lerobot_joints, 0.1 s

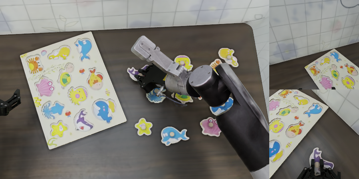R joints 28 19 -33 -83 5 47 33, 521 -24 49, 44 54 -72, 79 -62 2, 11. L joints 6 25 -18 -116 -6 56 -37, 463 318 160, 78 -24 -58, -30 -95 -1, 69. Camera 163 23 978, 32 -3 -95, -8 -100 0
{"right_j1.pos": 27.9, "right_j2.pos": 18.8, "right_j3.pos": -33.0, "right_j4.pos": -83.4, "right_j5.pos": 4.9, "right_j6.pos": 47.5, "right_j7.pos": 33.4, "right_grip.pos": 16, "left_j1.pos": 6.0, "left_j2.pos": 25.4, "left_j3.pos": -18.1, "left_j4.pos": -116.5, "left_j5.pos": -5.8, "left_j6.pos": 56.2, "left_j7.pos": -37.5, "left_grip.pos": 100}

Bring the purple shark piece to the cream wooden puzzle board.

{"right_j1.pos": 19.9, "right_j2.pos": 11.7, "right_j3.pos": -28.0, "right_j4.pos": -90.3, "right_j5.pos": 4.2, "right_j6.pos": 55.0, "right_j7.pos": 20.2, "right_grip.pos": 0, "left_j1.pos": 6.0, "left_j2.pos": 25.4, "left_j3.pos": -18.1, "left_j4.pos": -116.5, "left_j5.pos": -5.8, "left_j6.pos": 56.2, "left_j7.pos": -37.5, "left_grip.pos": 100}
